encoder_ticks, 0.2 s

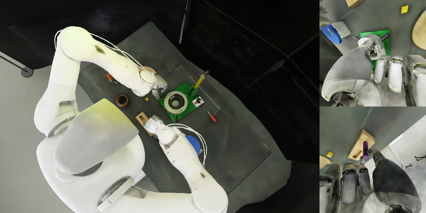R joints 109 -39 -44 119 -122 -7 13, 250 -21 99, -2 7 -100, -17 -98 -6, 20, tips -47 -81 196, -44 -108 196, -27 -77 97, -7 -79 92, 11 -87 82. L joints 127 -26 -55 109 -26 -13 -38, 418 92 131, -22 -17 -96, 89 37 -26, 26, tips -47 76 195, -48 111 195, -27 78 99, -5 79 94, 13 85 84. Camera 222 -158 1119, 14 19 -97, 75 -66 -2
3287,1605,1546,3401,664,1967,2199,20,-47,-81,196,-44,-108,196,-27,-77,97,-7,-79,92,11,-87,82,3493,1756,1421,3290,1749,1901,1612,26,-47,76,195,-48,111,195,-27,78,99,-5,79,94,13,85,84

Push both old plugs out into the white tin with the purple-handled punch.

3289,1602,1546,3400,665,1966,2204,29,-49,-79,198,-45,-110,197,-27,-77,97,-7,-79,92,11,-87,82,3493,1756,1421,3290,1749,1901,1612,26,-47,76,195,-48,112,195,-27,78,99,-5,79,94,13,85,84
